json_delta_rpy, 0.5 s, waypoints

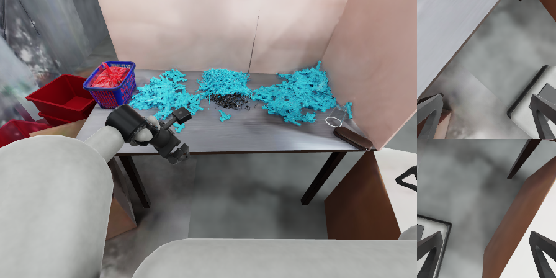R 374 -488 178, 46 12 -88, 25 -97 0, 89. L 499 157 146, 34 -41 -85, -77 -64 0, 89. Base. Camera 64 59 642, 69 0 -72, 1 -100 0

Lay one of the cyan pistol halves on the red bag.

{"right": {"position": {"x": -0.1, "y": -0.1, "z": -0.1}}, "left": {"position": {"x": -0.1, "y": -0.1, "z": 0.1}}, "base": {"forward": 26.0, "left": 1.5, "turn_left": 0.0}}
